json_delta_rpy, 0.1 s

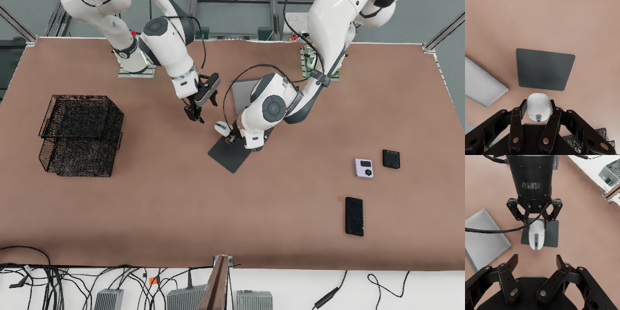R 428 -69 215, 19 32 -93, 84 -54 -1, 88. L 474 22 143, -22 -32 -92, 85 -52 -2, 57. Camera 837 26 931, -32 0 -95, -1 100 0

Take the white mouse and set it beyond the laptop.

{"right": {"position": {"x": 0.3, "y": 0.5, "z": -1.0}, "rotation": {"roll": 0.0, "pitch": -0.1, "yaw": 0.2}}, "left": {"position": {"x": -0.4, "y": -0.6, "z": 0.0}, "rotation": {"roll": 0.0, "pitch": 0.0, "yaw": 0.2}, "grip": 0.19}}
